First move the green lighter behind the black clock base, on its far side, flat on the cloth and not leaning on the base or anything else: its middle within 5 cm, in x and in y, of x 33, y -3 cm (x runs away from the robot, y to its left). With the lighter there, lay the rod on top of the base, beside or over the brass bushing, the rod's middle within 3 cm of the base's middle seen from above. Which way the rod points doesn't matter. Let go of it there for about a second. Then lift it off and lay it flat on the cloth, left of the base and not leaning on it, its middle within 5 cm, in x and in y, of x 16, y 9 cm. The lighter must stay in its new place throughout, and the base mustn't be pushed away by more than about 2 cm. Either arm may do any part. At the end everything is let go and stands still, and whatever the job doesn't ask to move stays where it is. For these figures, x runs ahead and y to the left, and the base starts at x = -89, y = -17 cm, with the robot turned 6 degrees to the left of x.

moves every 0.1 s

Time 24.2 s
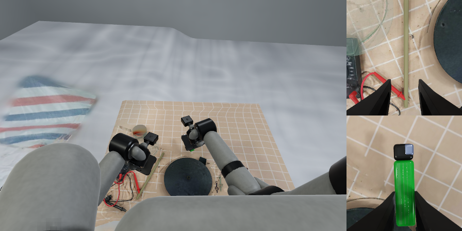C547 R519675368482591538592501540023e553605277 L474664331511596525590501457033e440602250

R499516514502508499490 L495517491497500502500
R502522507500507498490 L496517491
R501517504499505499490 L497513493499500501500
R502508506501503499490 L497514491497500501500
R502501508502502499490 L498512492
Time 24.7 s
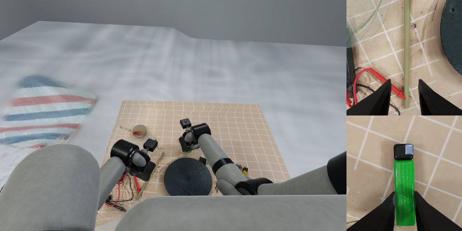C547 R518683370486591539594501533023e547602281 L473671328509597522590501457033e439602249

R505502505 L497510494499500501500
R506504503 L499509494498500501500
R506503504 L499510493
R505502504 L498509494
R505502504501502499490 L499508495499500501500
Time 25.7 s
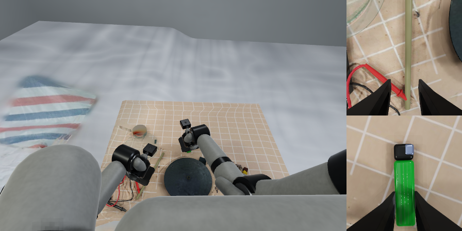C547 R518685371486591540595501532023e546601282 L471675326507598520590502457033e440602248

R506501501 L500502498
R506501501
R503501500
R502500500
hold
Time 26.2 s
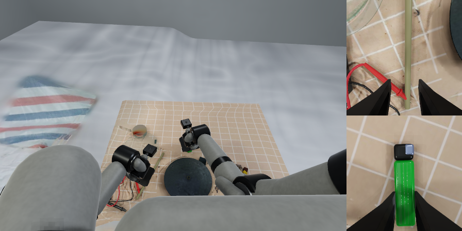C547 R519685371487591540595500531023e546601282 L471676325507598520590502457033e440603248

hold
R500500500500500500522 L503506503
R500500500500500500522 L506512506
R500500500500500500519 L507518506
L505519510
R500489499 L502517508
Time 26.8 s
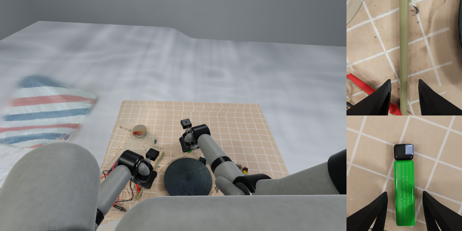C547 R519685371487591540595500530043e546601282 L473685325507598519591502458033e442604250

R500479498 L503513504
R505471496 L502504505
R500500500 L500500500500500500500
R500500500500500500500 L500500500
R498497496
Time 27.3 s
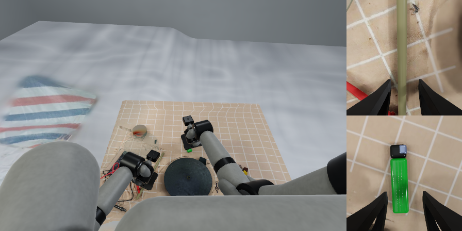C547 R521679371489591540595499530043e548603280 L473687326507598519591502458033e443604251

R497489504
R496498501
R496499500
R496499500
R497500500
hold
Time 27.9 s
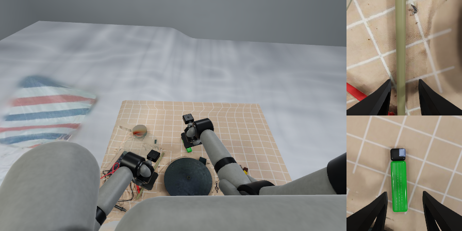C547 R521677372488590541595499530043e548603279 L474687326507598519591501457033e443604251

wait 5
R503492498 L499499501
R506485497 L499498501
R514477495 L498498501
R522477489500500500500 L496500501
R520485488 L496499502
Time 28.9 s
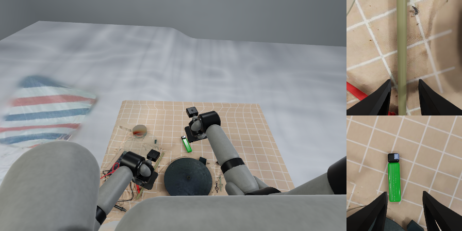C547 R525665372488589544595498530043e552605275 L474687326507598519590502457033e443604251

R518486488500500501500 L497499502
R519481486 L498500500
R521481488501500501500 L498500499
R519484489 L498500500500500499467
R517488488500499501500 L498501499500500499467
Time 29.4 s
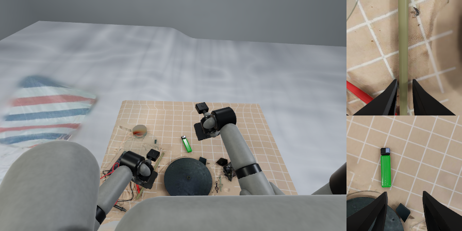C547 R533654367486588546595499530043e560608270 L473687326507598519590502457014e443604251

R515489491 L499501499500500500482e502502496
R513492492 L499500499500500500492e503503496
R512495493 L499499501501500500492
R507498495 L502500500500500500492
R507499495500501500500
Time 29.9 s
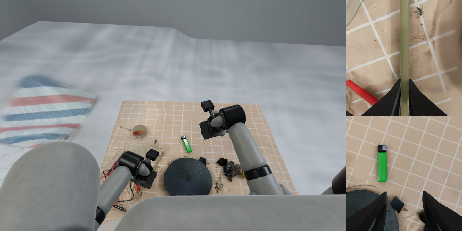C547 R537650366485587547595499531043e564608268 L473686327507598519590502457009e443604251

R507498495
R508498495
R509498495
R507497496e510499498
R507497496e511499498
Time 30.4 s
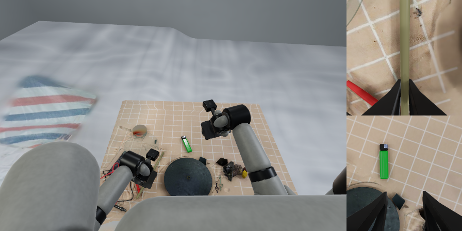C547 R538648363484587546595501531043e566608267 L473686327507598519590502457009e443604251

R509498498
R508497501
R505498501
R505499501
R505499501
R505499501
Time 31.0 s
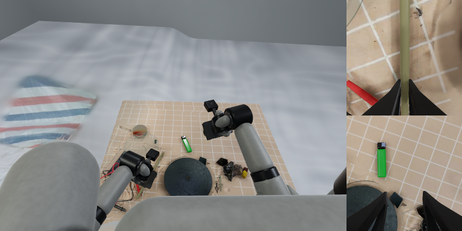C547 R539648363485587546595500531043e567608267 L473686327507598519590502457009e443604251

R504499500
hold
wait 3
L500499500
L500498500
L506492497
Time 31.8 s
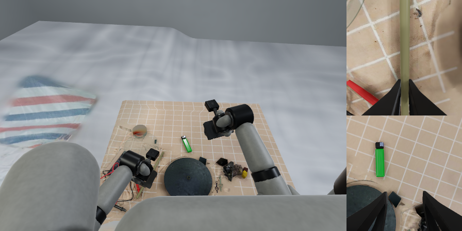C547 R540648363485587546595500531043e567608267 L473685327507598519590502457009e444604250

L510487494500500499492
L515474495
L516464496
L527475498
L535493497499501500492
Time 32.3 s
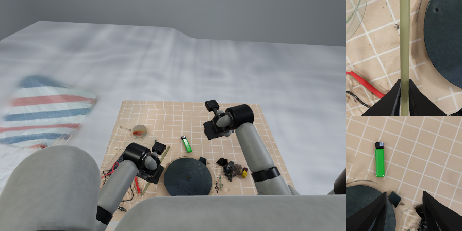C547 R540648363485587546595500531043e568608267 L482673325508598520590501457009e448607248

L540503491497502501492
L523502496
L521500499
L527501496499500502492e530509499
L538501493e535510499
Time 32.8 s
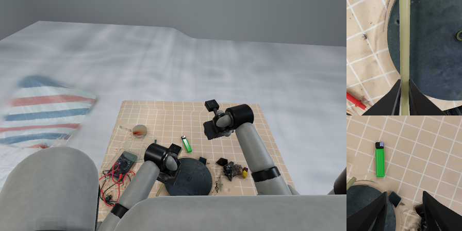C547 R540648363485587546595500531043e568608267 L497673324506598518590503456009e459611249

L528502494498501498492
L519506496
L515508497499501502492
L518507498
L515506499e518503499
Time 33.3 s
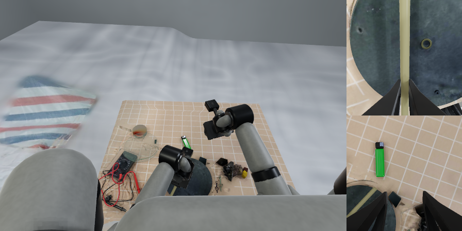C547 R540648363485587546595500531043e568608267 L506676322506599516589501455009e467612250

L510505499e516502497
L511504496
L507506496
L502508498
L502509499
